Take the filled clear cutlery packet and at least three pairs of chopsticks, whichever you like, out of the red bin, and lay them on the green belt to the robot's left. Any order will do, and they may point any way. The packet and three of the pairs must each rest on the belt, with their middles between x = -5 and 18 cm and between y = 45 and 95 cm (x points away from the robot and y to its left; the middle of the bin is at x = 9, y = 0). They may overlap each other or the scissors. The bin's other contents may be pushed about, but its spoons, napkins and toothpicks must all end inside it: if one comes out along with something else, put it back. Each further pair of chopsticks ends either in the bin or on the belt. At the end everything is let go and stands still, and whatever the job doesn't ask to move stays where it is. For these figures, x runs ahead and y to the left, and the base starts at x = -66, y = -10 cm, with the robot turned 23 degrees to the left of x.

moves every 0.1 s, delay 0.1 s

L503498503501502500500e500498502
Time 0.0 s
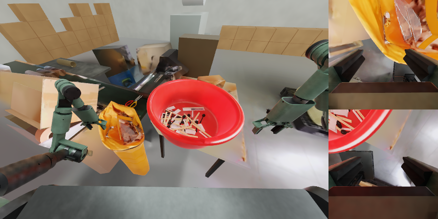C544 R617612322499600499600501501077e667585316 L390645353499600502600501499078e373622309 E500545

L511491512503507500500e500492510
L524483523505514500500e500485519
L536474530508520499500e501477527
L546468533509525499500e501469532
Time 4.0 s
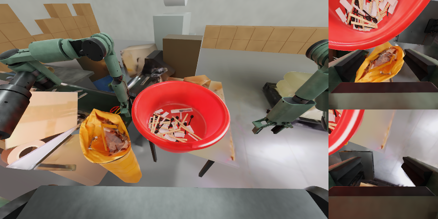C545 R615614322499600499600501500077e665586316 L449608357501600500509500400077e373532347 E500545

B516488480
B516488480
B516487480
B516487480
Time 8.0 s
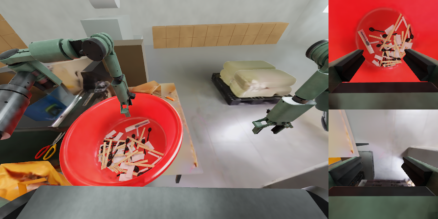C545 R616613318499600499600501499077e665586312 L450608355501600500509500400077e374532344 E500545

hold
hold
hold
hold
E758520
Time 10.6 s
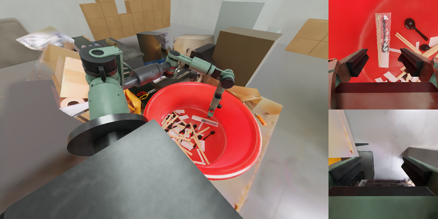C549 R642615203499600500564501423077e668587160 L584668385500600500461500408065e511565401 E551549

hold
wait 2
L500512498
L500524498500501500500
L499533498
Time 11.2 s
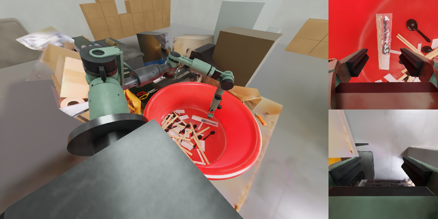C549 R642615203499600500564501423077e668587160 L585670385501600500461500408065e512566401 E551549

L500536497500501500500
L499532498
L499528499
L500520500
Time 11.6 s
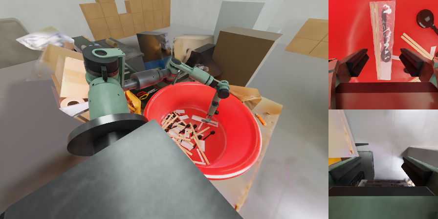C549 R642615203499600500564501423077e668587160 L585684384500600500460500408065e513574398 E551549

L500514499
L499507499500500500472
L499502500500500500472
L500501501500500500479
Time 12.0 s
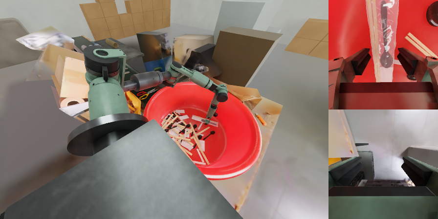C549 R642615203499600500564501423077e668587160 L585690384500600500460500409058e514577395 E551549

L500501500500500500494
L500500499500500500494
L500500500500500500494
L500493500500500500504
L500486500
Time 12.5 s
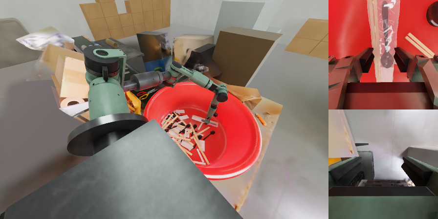C549 R642615203499600500564501423077e668587160 L585690384500600500459500409044e513577396 E551549

L500475501
L500464500
L501459500
L501458501
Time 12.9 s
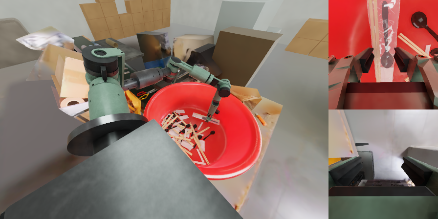C549 R642615203499600500564501423077e668587160 L584678383500600500459500409044e513571399 E551549

L501467501
L501476501
L501488500
L501496500
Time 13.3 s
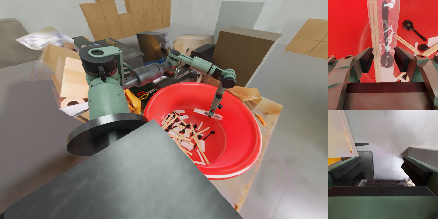C549 R642615203499600500564501423077e668587160 L585666383500600500459500409044e512564401 E551549

hold
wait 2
L495487503
L490475507
L483461513500498501500
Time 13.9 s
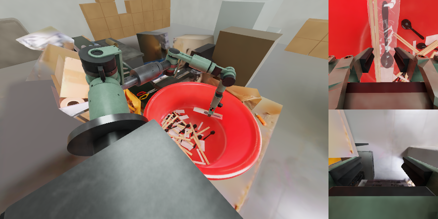C549 R642615203499600500564501423077e668587160 L584663384500600500459500409044e511562402 E551549

L476452517501495501500
L471451523501492500500
L466454526500490500500
L461459529501489501500
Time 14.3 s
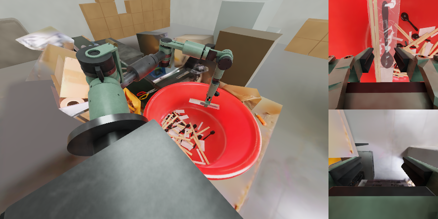C549 R642615203499600500564501423077e668587160 L572642392499600500468500405044e499551411 E551549

L457463531501489501500
L454469533501488500500
L452474534501487500500
L450480535501487501500
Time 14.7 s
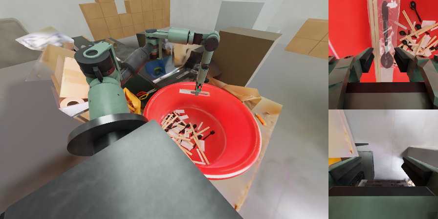C549 R642615203499600500564501423077e668587160 L555629404498600501483501402044e482544419 E551549

L449484535501487501500
L448489536501486501500
L448492537501486500500
L447496537501486500500
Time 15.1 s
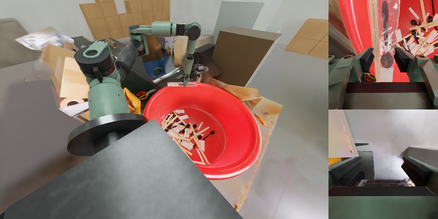C549 R642615203499600500564501423077e668587160 L531621421496600502505503400044e458540423 E551549

L446500537501485501500
L446503537501485501500
L447505536501486500500
L447508536501486500500
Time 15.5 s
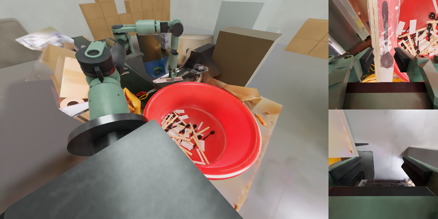C549 R642615203499600500564501423077e668587160 L508621436495600502527504404044e437539422 E551549

L447511536501486501500
L447513536501486501500
L448515535502486501500
L448517534502487501500
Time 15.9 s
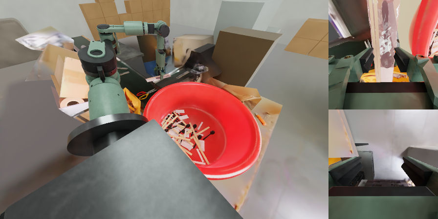C549 R642615203499600500564501423077e668587160 L486626452494600503546505412044e421538419 E551549

L448518534501488501500
L449521534501488501500
L450523534501488500500
L450525533501489500500
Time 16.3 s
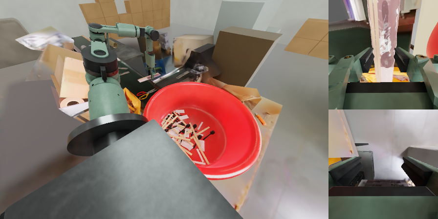C549 R642615203499600500564501423077e668587160 L464634467492600504562508422044e413537415 E551549

L451526532502490501500
L453529531501494501500
L454532531
L456535529
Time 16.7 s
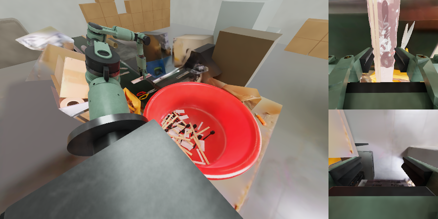C549 R642615203499600500564501423077e668587160 L442646482491600505570509429044e413537415 E551549

L459537527500499501500
L466537522
L474538518
L483535511
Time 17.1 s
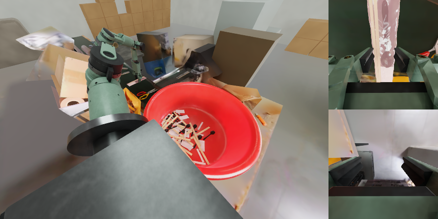C549 R642615203499600500564501423077e668587160 L427659492491599505570510429044e422543419 E551549

L491532504
L496524502
L499518499
L500509499500500500515
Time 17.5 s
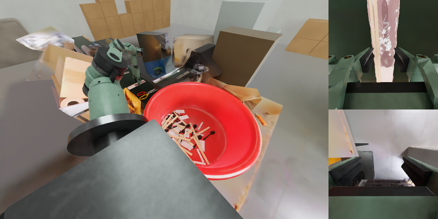C549 R642615203499600500564501423077e668587160 L423672496490599505571510430044e431556422 E551549

L500502500500500500515
L500500500500500500513
hold
hold
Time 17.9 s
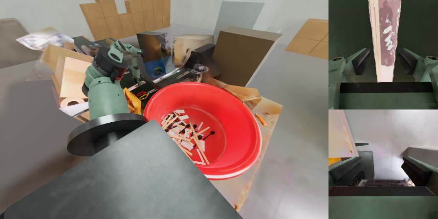C549 R642615203499600500564501423077e668587160 L423675495490599504571510430057e432558422 E551549

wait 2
L501487499
L503472497
L514461488
L525455478
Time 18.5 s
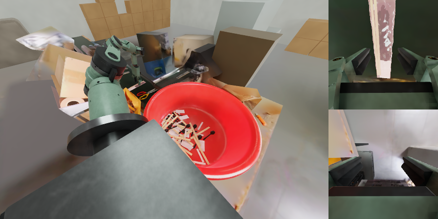C549 R642615203499600500564501423077e668587160 L423670494490599504571510430057e429552422 E551549

L533455472501502500469
L535459468501502500469
L538463465501501499478
L540467462
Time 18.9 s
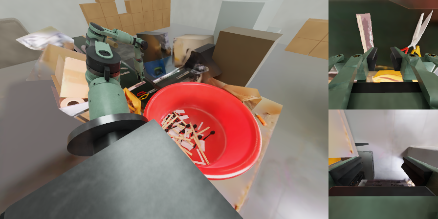C549 R642615203499600500564501423077e668587160 L439650479490599504571510430025e412537415 E551549

L539470461500505500506
L540472460499510500500
L541475459498513499500
L542476458498516499500
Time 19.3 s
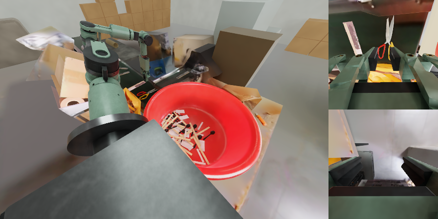C549 R642615203499600500564501423077e668587160 L456637462491599504563509423025e406534412 E551549

L542478457499517500500
L542480456499518500500
L543483455498519500500
L543484455498520499500
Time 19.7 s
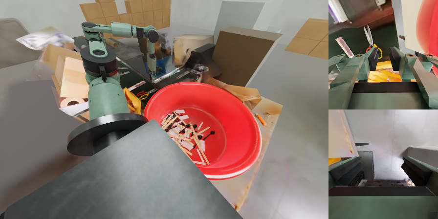C549 R642615203499600500564501423077e668587160 L471629445492600504545507411025e408535413 E551549

L542486455498521499500
L542487454498521500500
L543490452498521500500
L543492452498522499500
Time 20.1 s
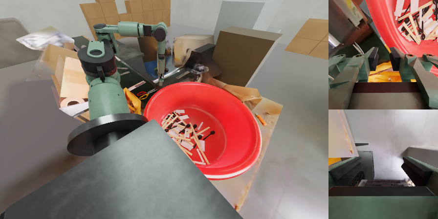C549 R642615203499600500564501423077e668587160 L492622423493600503512504401025e422538419 E551549

L543494451499522499500
L543496451499522500500
L541499451498523500500
L541501449498523499500
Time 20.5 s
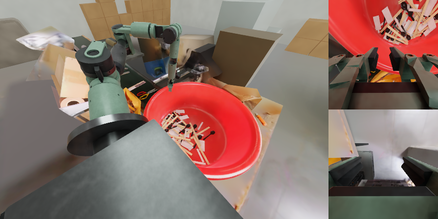C549 R642615203499600500564501423077e668587160 L508620404495600503483502401025e439539423 E551549

L541504449499522499500
L540506449499522500500e564513495
L538510449499522500500e564517491
L537514448499522499500
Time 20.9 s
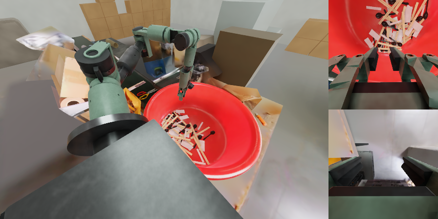C549 R642615203499600500564501423077e668587160 L528622379497600502447500415025e469543422 E551549

L536517448499521499500
L534520449499520500500
L532525449499520500500
L531528449499519499500
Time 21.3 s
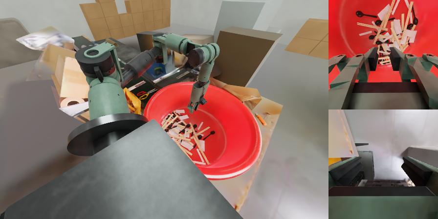C549 R642615203499600500564501423077e668587160 L544630357498600501423500436025e494549414 E551549

L528532451499518499500
L525536452499517500500e541529467
L522540455499515500500e535533467
L519544456499513499500
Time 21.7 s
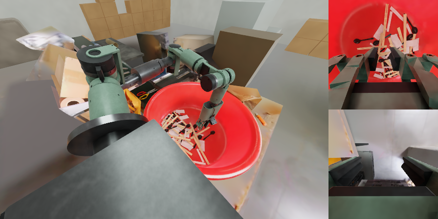C549 R642615203499600500564501423077e668587160 L556644337500600500409500458025e513558400 E551549

L515545460500507499500
L513545462
L508537471
L504529480
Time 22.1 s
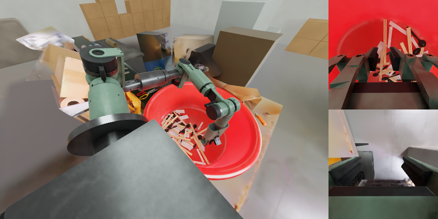C549 R642615203499600500564501423077e668587160 L563661322501600500406501467025e523570388 E551549

L502515490
L500503497
hold
hold
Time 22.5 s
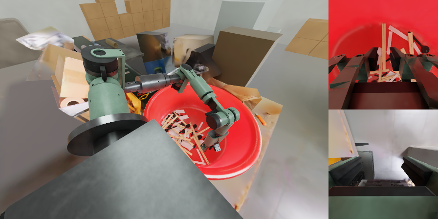C549 R642615203499600500564501423077e668587160 L563669317500600500406500467025e526575383 E551549

hold
L501512496
L502523492
L501531492
L501535492
L500531495
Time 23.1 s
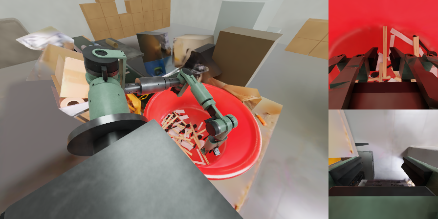C549 R642615203499600500564501423077e668587160 L565678314501600500406501467025e526580380 E551549

L499527499
L499520500
L499514499
L500507500499500500483
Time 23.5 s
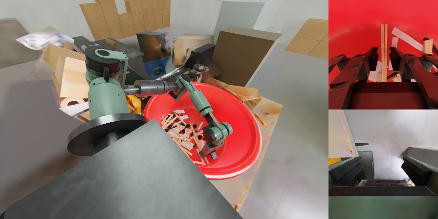C549 R642615203499600500564501423077e668587160 L564688313500600500406500466025e525586377 E551549

L500502500500500500483
L500500500500500500490
hold
hold
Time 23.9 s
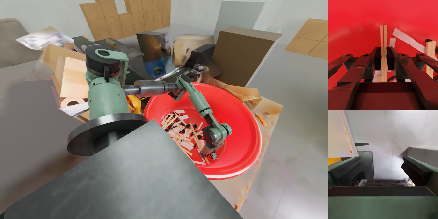C549 R642615203499600500564501423077e668587160 L565690313501600500406500467011e525587377 E551549

hold
L500493500
L500486500
L500474500
L501464501
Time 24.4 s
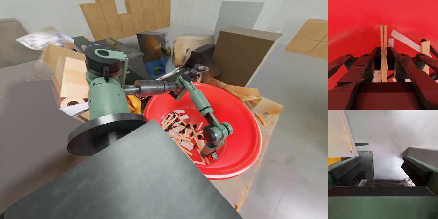C549 R642615203499600500564501423077e668587160 L564686312500600499405500467011e525585378 E552549

L501460501
L501459501
L501467500
L501476500
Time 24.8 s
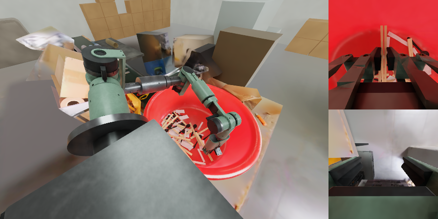C549 R642615203499600500564501423077e668587160 L564669313501600499405500467011e527576380 E552549

L501488500
L500498500
hold
hold
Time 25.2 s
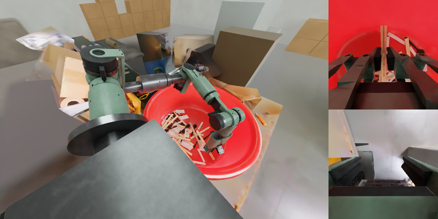C549 R642615203499600500564501423077e668587160 L564665312500600499405500467011e527572382 E552549

L496492512
L492483524
L487474537500495500500
L482469546500489500500
L479467550500484500500
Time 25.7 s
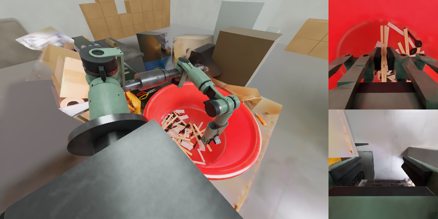C549 R642615203499600500564501423077e668587160 L560656324500600499407500462011e520568391 E551549

L476466551500480500500
L474467552500478500500
L473468552500478500500
L472470552501477500500
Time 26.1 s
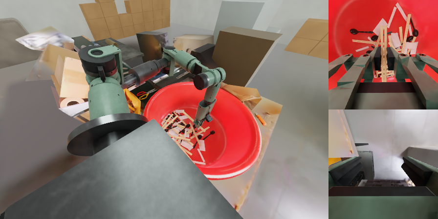C549 R642615203499600500564501423077e668587160 L549642346500600499423500436011e503559408 E551549

L471471552501475500500
L469472552500474500500
L468474552500474500500e440491520
L467476553500474500500e439493516
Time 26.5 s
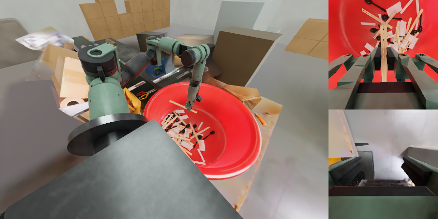C549 R642615203499600500564501423077e668587160 L536629369501600500453500412011e479552420 E551549

L465478552499474500500
L465481552500473500500
L464484553500473500500
L463488553500474500500
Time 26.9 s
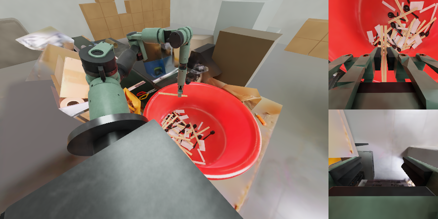C549 R642615203499600500564501423077e668587160 L523621389501600500486500401011e456548424 E551549

L462490554500473500500
L461496554500474500500
L461502553500475500500
L461510552500476500500
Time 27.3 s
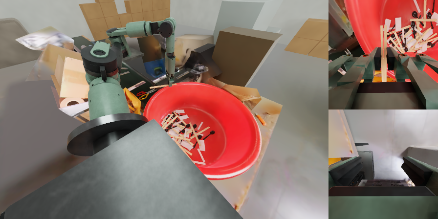C549 R642615203499600500564501423077e668587160 L507617412501600500526500403011e432543422 E551549

L460516551500477500500
L462526548500478500500
L465535544500480500500
L468544538500485501500
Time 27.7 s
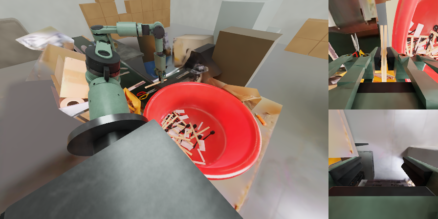C549 R642615203499600500564501423077e668587160 L490626436502600500561499421011e415538417 E551549

L471550533500490501500
L477555526500495500500
L481559520
L485555514
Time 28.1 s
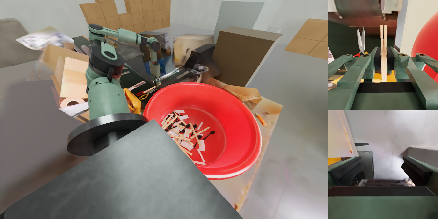C549 R642615203499600500564501423077e668587160 L479648450501600501570499429011e414538416 E551549

L489551509
L493543506
L495535503
L498525501
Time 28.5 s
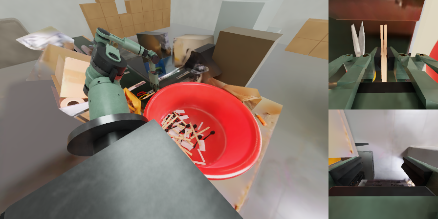C549 R642615203499600500564501423077e668587160 L475668455501600501571500429011e418543418 E551549

L499518499
L500509500500500500516
L500502500500500500516
L500500500500500500512
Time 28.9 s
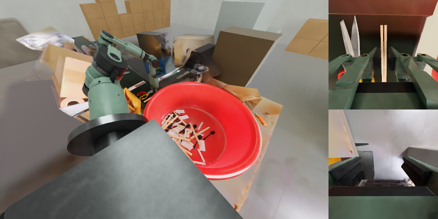C549 R642615203499600500564501423077e668587160 L474675454501600500571499429014e421546419 E551549

hold
hold
hold
L501486499
L501472499
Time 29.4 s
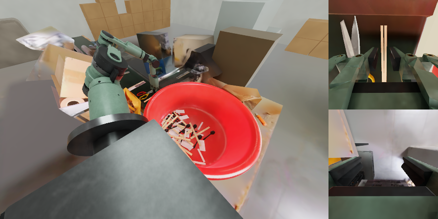C549 R642615203499600500564501423077e668587160 L474674454501600500570499429026e420545419 E551549

L505456496
L508445493
L513441489
L514440486
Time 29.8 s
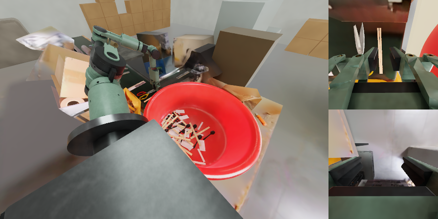C549 R642615203499600500564501423077e668587160 L476658452501600499571499429026e416540417 E551549

L518442481500510500500
L522445477501519500500
L528453469501523500500
L533461463500526500500
